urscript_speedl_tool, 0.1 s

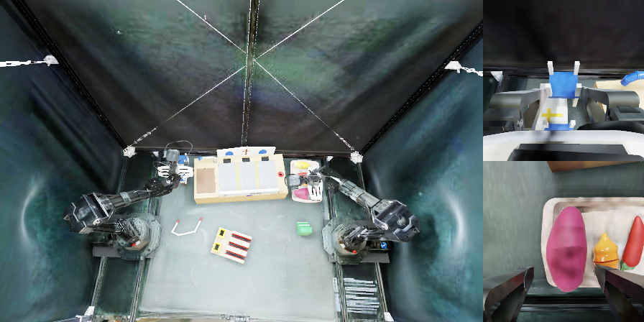R 352 1167 401, 1 100 0, 4 0 100, 65. L -253 1131 523, 4 61 79, 100 -4 -2, 44. Camera 1249, 2 90 43, 100 -3 0

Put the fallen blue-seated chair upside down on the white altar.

speedl(in_tool([0.000, 0.000, 0.000, 0.00, 0.00, 0.00]), a=5) # right
rq_move(1) # right
speedl(in_tool([-0.039, -0.008, 0.029, 0.00, 0.00, 0.00]), a=5) # left
rq_move(255) # left
